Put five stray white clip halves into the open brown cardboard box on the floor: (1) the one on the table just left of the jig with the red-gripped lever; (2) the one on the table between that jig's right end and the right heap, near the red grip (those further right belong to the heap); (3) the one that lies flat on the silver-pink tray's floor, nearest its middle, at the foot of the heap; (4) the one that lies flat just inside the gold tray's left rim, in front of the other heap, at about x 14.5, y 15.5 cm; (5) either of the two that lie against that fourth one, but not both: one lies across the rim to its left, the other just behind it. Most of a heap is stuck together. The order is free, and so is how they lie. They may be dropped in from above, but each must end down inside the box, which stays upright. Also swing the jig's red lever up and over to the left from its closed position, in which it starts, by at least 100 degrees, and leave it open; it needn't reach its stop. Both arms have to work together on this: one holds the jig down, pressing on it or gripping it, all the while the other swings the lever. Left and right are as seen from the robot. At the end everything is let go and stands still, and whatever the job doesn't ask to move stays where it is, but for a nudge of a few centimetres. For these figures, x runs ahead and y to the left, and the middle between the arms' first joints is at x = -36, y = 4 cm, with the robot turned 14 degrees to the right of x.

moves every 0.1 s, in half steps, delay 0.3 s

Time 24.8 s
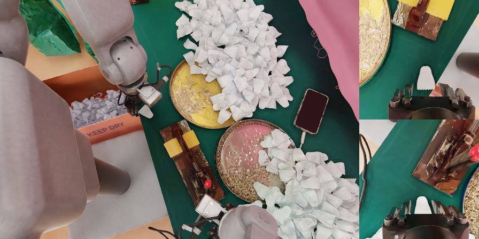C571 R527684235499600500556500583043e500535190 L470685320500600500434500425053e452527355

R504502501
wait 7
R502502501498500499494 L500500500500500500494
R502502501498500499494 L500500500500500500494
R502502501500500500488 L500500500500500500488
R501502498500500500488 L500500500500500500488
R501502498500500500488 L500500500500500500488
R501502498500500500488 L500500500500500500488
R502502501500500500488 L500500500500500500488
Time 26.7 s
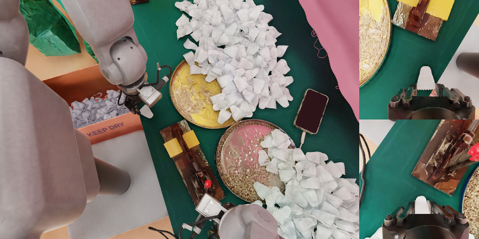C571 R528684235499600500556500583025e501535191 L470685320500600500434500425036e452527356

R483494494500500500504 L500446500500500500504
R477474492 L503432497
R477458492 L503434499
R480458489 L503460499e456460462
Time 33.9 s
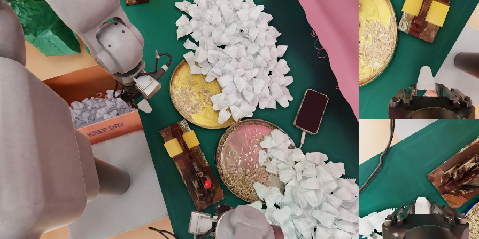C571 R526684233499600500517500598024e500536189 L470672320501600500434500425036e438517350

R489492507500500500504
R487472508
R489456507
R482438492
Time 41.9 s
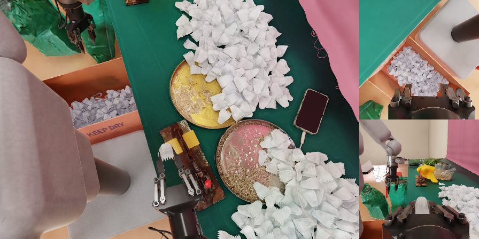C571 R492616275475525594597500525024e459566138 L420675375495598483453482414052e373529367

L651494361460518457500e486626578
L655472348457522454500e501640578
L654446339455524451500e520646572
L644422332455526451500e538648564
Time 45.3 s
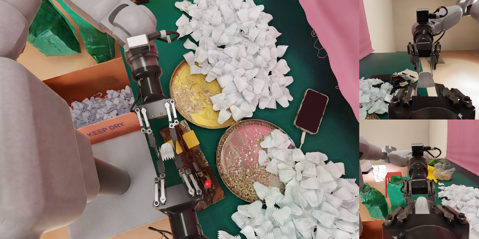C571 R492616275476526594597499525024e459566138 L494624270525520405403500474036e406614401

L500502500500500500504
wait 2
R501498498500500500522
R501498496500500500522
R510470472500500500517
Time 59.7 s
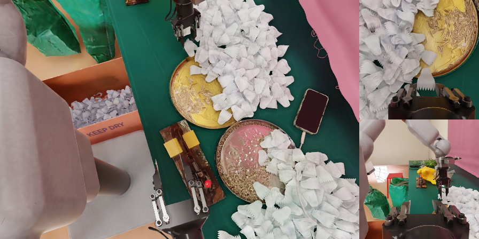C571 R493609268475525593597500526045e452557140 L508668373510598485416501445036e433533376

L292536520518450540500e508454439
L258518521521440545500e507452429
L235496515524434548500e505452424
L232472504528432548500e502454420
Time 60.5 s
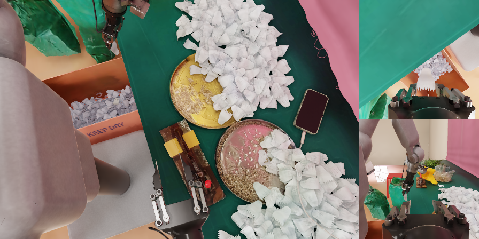C571 R493609268475525593597500526045e452557140 L433673378466594500476491403036e436518354

L462486487504488506500e498494487
L492496497
hold
hold
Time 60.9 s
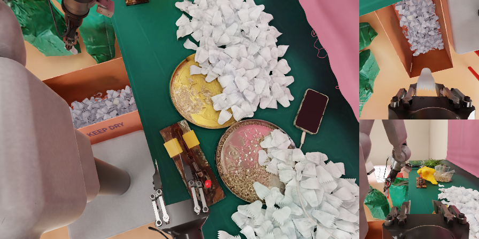C571 R493609268475525593597500526045e452557140 L406665372451587498503500400036e435514345

hold
L501496503500500500517
L501496503500500500517
L501498503500500500514e523502482
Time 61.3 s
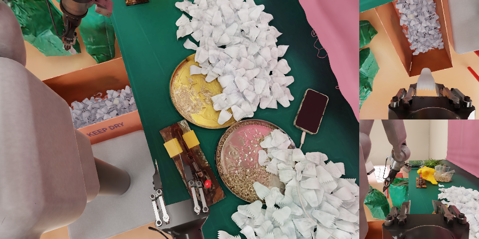C571 R493609268475525593597500526045e452557140 L405665372451587498504500400036e435514345

Le523502482
hold
hold
hold
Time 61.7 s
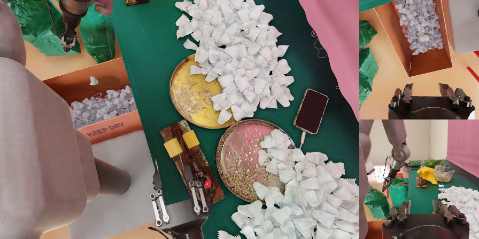C571 R493609268475525593597500526045e452557140 L405665371451587498504500400052e436514343

L528510505500504494500e504502501
L597536512501510477500e508506509
L693562515503516454500e512512521
L776570501501518435500e515518530
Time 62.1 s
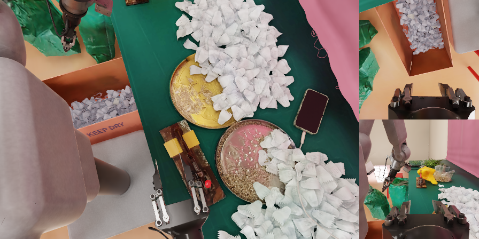C571 R493609268475525593597500526045e452557140 L405665372450587498504500400052e438514342

L829552477499518423500e516520535
L706522477499512453500e509514522
L704500460497506454500e509514522
L751484440495500441500e512518527
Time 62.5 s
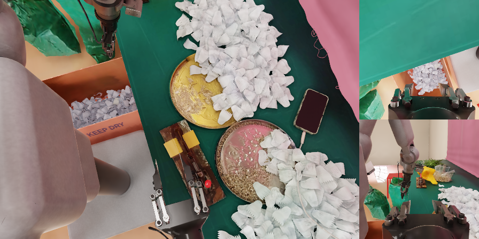C571 R493609268475525593597500526045e452557140 L440675373478598502497502400052e440516346

L757464433493500440500e512518525
L656468452493500464500e509512518
L564486480497500484500e504506508
L513498494
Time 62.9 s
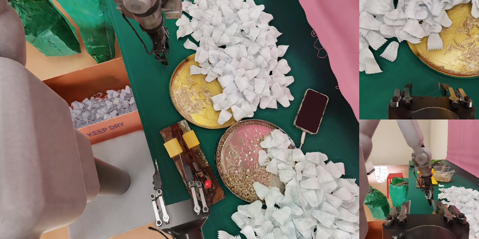C571 R493609268475525593597500526045e452557140 L490676366519598501494502400052e442519351

hold
hold
hold
hold
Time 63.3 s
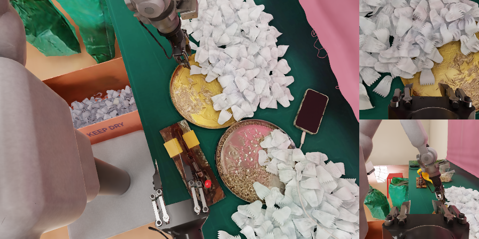C571 R493609268475525593597500526045e452557140 L510672360535594498494500400052e443521353

L504518495500494500495
L507534492500488500495
L502538488499490502500e517530537
L505530491e506528544
L507524492
L508520496
L506516500
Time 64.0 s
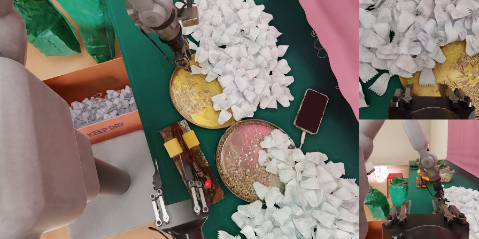C571 R493609268475525593597500526045e452557140 L511678359535594501501501400048e446524356

L506512500e501516522
L506510500e499514523
L504510499
L504510499
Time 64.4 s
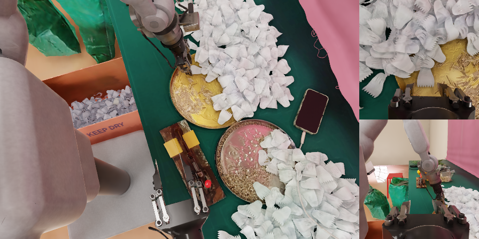C571 R493609268475525593597500526045e452557140 L512681359534594501501500400048e448528360

L506510500
L506506500
L504502501
hold
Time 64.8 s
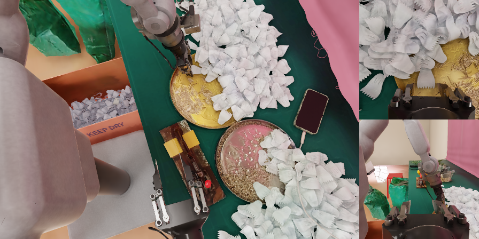C571 R493609268475525593597500526045e452557140 L512683359534594501501500400048e449530363

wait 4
L500500500500500500494
L500500500500500500494
L500500500500500500488
L500500500500500500488
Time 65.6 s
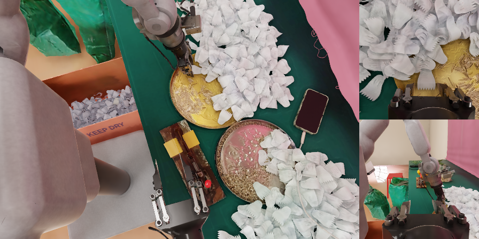C571 R493609268475525593597500526045e452557140 L513684359534594501501500400048e449531363

L500500500500500500488
L500500500500500500488
L500500500500500500494
L500500500500500500494
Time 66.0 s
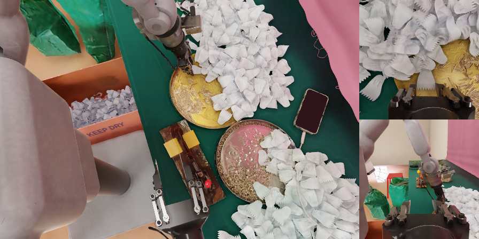C571 R493609268475525593597500526045e452557140 L513684359534594501501500400036e449531363

L486496497500500500494
L472490495500500500504
L465472497
L468456500
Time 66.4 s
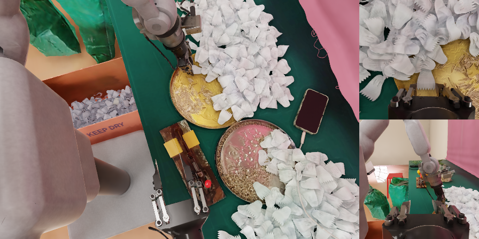C571 R493609268475525593597500526045e452557140 L513684359535594501501500400036e449530363

L478438501
L484428503
L494452504
L499482504
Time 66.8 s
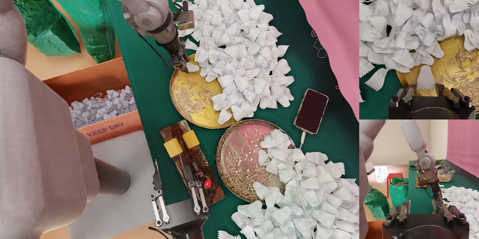C571 R493609268475525593597500526045e452557140 L508678358534594501501500400036e442525361

L494502500
L494502498
hold
hold
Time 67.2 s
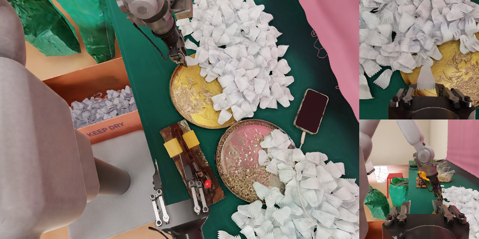C571 R493609268475525593597500526045e452557140 L507670359535594501501501400036e435521359

hold
L491500508e496498499
L474496531504498506500e488490492
L450488565509496510500e477482481
L423480594513492513500e465472471
L394470618515486518500e455468464
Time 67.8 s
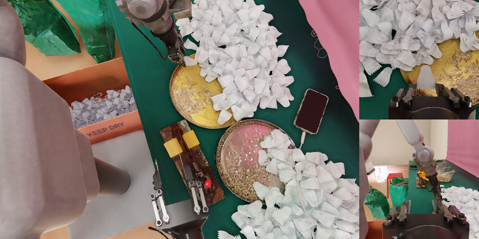C571 R493609268475525593597500526045e452557140 L505670360534594501501501400036e434520358

L368460628514482520500e445464456
L347448627514476520500e436464451
L324442620512470521500e431466447
L314438599508466520500e428470444
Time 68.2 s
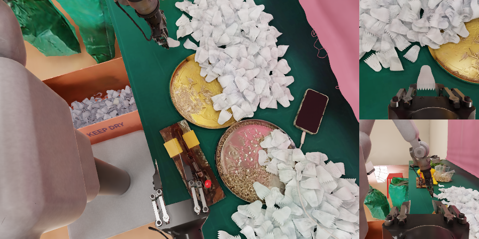C571 R493609268475525593597500526045e452557140 L488666379523597511507509401036e427515353

L309438576505462516500e426476443
L312444550502462513500e428480446
L325454525499462510500e431486449
L346464505496464507500e439492456
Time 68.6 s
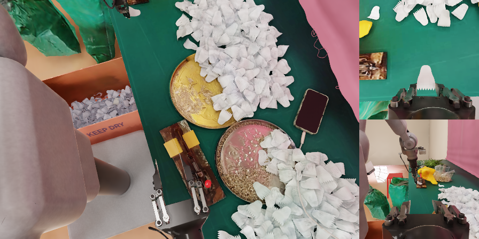C571 R493609268475525593597500526045e452557140 L452655400505598520524518405036e414509343

L374474491494470504500e447496463
L407484487495476502500e461498472
L445492488497486501500e477500481
L479496495e491500490
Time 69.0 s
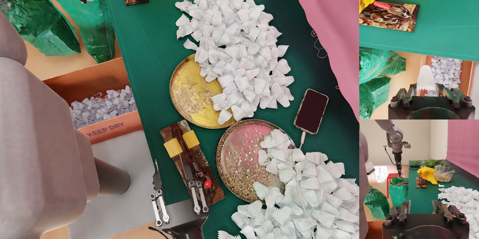C571 R493609268475525593597500526045e452557140 L419647404493598518545519413036e402506334

L494498498
hold
hold
hold
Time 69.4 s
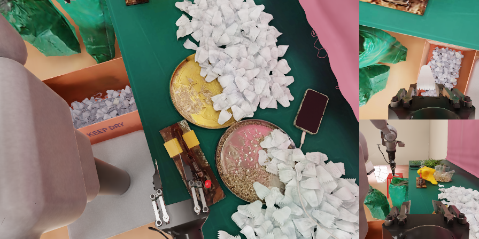C571 R493609268475525593597500526045e452557140 L409645403491598515552518417036e397506330

L500498500500500500518
L500496500500500500518
L500496500500500500514e530496491
Le530496493
hold
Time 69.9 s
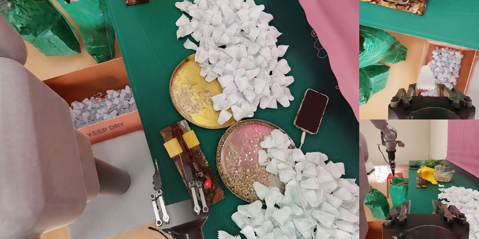C571 R493609268475525593597500526045e452557140 L409645402491598515552518417044e398506330

hold
hold
L505500504e504500501
L514496513502506501500e509500503
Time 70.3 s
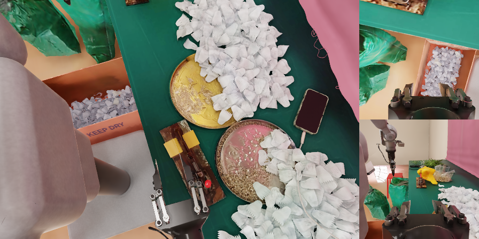C571 R493609268475525593597500526045e452557140 L409644402491598515552518417053e401506329

L531490526503516503500e521500507
L552486535504524506500e532500513
L572484542506530508500e541502516
L595486543506538508500e550504519
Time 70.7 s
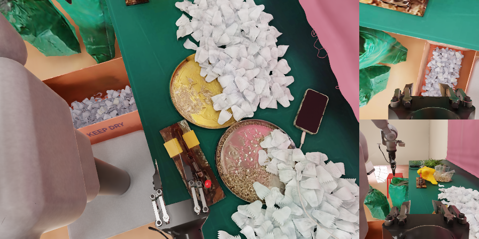C571 R493609268475525593597500526045e452557140 L410644403491598515552518416053e402506329

L617490540506546508500e560506523
L640496531505550510500e567510527
L661504517501554509500e573514529
L680516498497558508500e578520533
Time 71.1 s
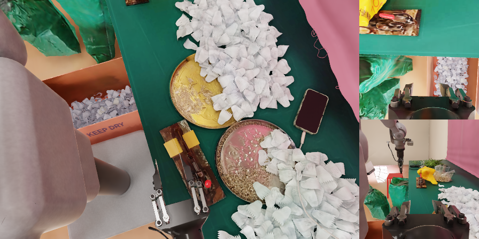C571 R493609268475525593597500526045e452557140 L426641411490597521529523407053e411506333

L692526475496560507500e582526532
L702538446492564506500e584532533
L707550419489564502500e586538533
L705558388485564501500e585544535
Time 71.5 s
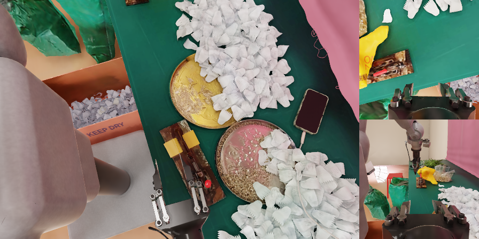C571 R493609268475525593597500526045e452557140 L458643413493597525491524403053e425509339

L698564360481564500500e583550535
L687564336478560497500e581556534
L673560316474556495500e578560533
L654550301471554492500e574564532
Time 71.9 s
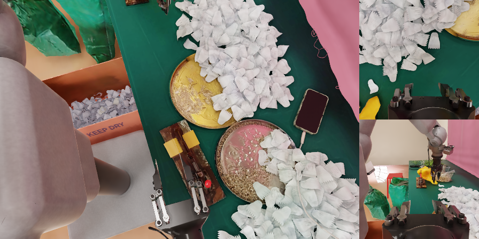C571 R493609268475525593597500526045e452557140 L493651399499598520454517413053e440515344

L637538295467550491500e568568530
L618526297467544491500e562570528
L603514305468538489500e557570524
L587500314466534488500e550570521
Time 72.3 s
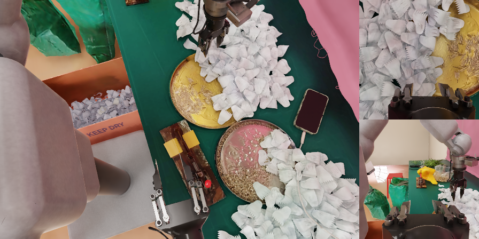C571 R493609268475525593597500526045e452557140 L530664358507600498420504440053e457529351

L575488331468528489500e543568521
L566480351470522490500e538566519
L555474369472518490500e533560515
L545470393473516491500e525552513
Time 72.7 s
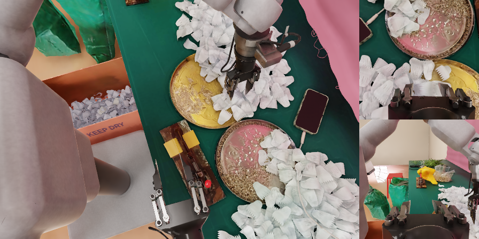C571 R493609268475525593597500526045e452557140 L549666321510596474407499462053e468542356

L537470416477512492500e520544511
L530474436481508494500e514536509
L522480455487504494500e510526508
L512488477493502496500e504516506
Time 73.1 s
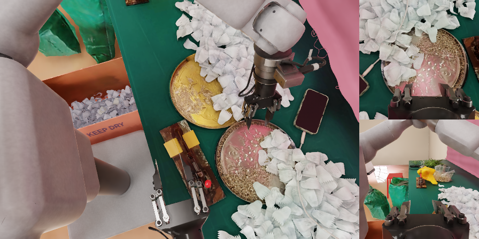C571 R493609268475525593597500526045e452557140 L558661296510589455403499475053e474553358

L507494492e501508503
L504498499
hold
hold
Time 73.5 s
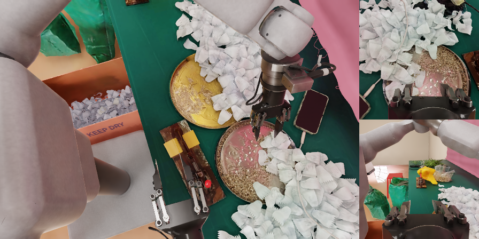C571 R493609268475525593597500526045e452557140 L561658288512585448402500478053e476558359

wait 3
L503522497500486500494
L504544495502474501494
L493560489501470504488
L493558485501470504488
L494556487501472503491
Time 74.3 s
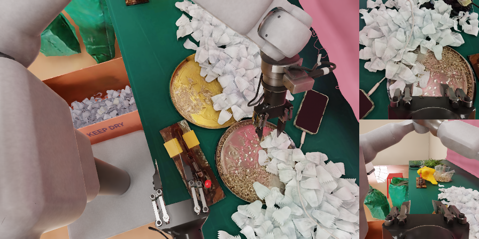C571 R493609268475525593597500526045e452557140 L564660288517585449404502471050e476559360

L493548489501476503500e505528510
L492538491499482502500
L498528489499492502500
L499524489
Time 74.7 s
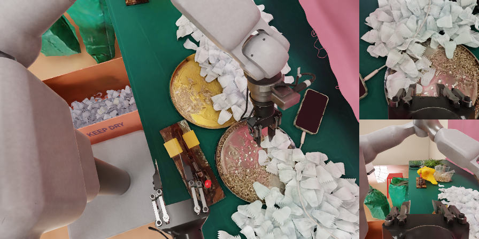C571 R493609268475525593597500526045e452557140 L564671287526585455413501451038e476563362

L501520490
L503516492
L504514495
L504512495
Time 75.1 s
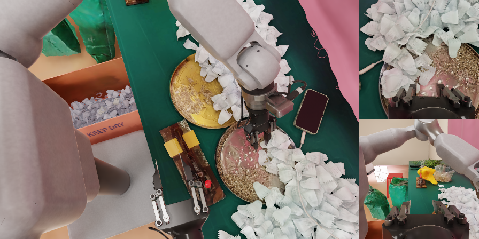C571 R493609268475525593597500526045e452557140 L564676285528586456415500447037e478567362

L502512494e506498489
L502510494e506498489
L501510498
L504506499
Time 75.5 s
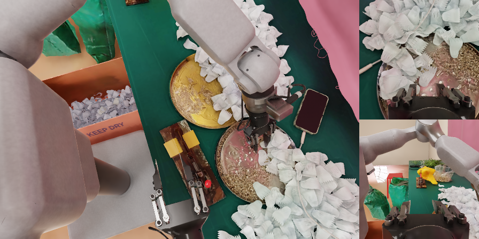C571 R493609268475525593597500526045e452557140 L565679284528585456416500446037e479569361

L501506498
hold
hold
hold
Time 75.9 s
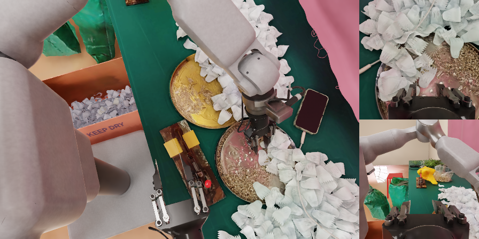C571 R493609268475525593597500526045e452557140 L565680283528586456416500447037e480569360

L499506497
L498510495
L498514493
L501516492
L502510494
L501506498
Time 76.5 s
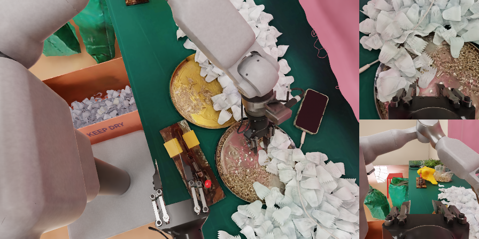C571 R493609268475525593597500526045e452557140 L565681283528586456415500447037e480569360

L502502501
L497504497
L494504494
L490502492
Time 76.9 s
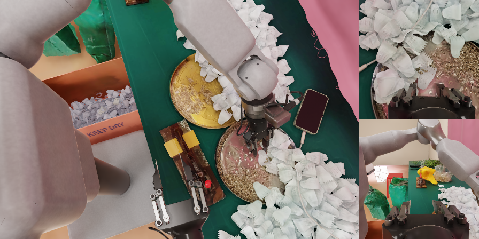C571 R493609268475525593597500526045e452557140 L565683282528586456415500447037e481571359

L488502492
L486504491
L490504492
L491504495
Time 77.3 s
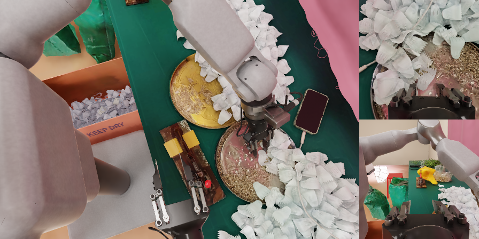C571 R493609268475525593597500526045e452557140 L565683281529585456416501446037e481571359

L494504498
L494502500
L494502500
L494504500
